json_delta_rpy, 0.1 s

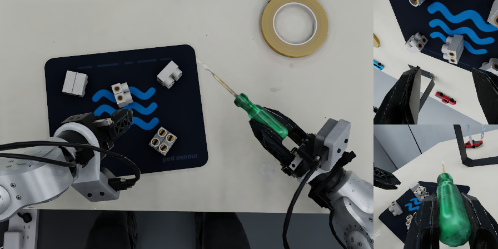R 234 -129 119, 70 72 -5, 65 -66 -38, 23. L 243 89 93, 50 -34 -80, -7 90 -43, 51. Camera 143 4 728, 14 -4 -99, -1 -100 4

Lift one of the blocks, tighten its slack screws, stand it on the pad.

{"right": {"rotation": {"roll": 0.4, "pitch": 0.2, "yaw": 0.1}, "grip": 0.00}, "left": {"position": {"x": -6.3, "y": 3.8, "z": -2.3}, "rotation": {"roll": 3.4, "pitch": 0.2, "yaw": -2.4}}}
